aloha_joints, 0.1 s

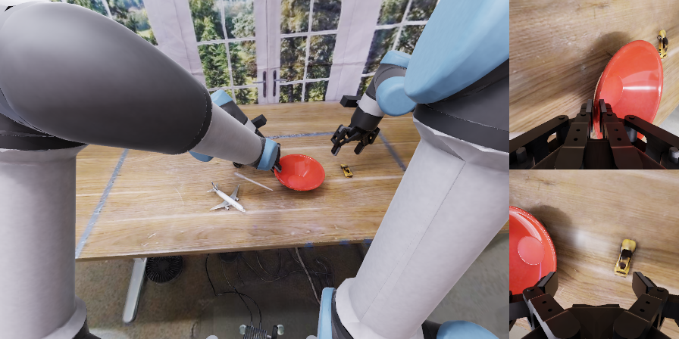R joints -203 -74 107 -116 -80 -36, 547 -290 105, -4 21 -98, 21 -95 -21, 85. L joints -209 -58 105 -148 -127 -17, 542 -64 59, -16 -59 -79, -20 -76 62, 7. Camera 0 46 623, 69 -5 -72, -8 -100 -1
[-3.643, -1.006, 1.835, -2.580, -2.216, -0.303, 0.08, -3.547, -1.283, 1.860, -2.027, -1.393, -0.629, 1.00]

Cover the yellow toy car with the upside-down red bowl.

[-3.649, -1.047, 1.803, -2.490, -2.213, -0.233, 0.00, -3.555, -1.300, 1.821, -1.915, -1.329, -0.728, 0.99]
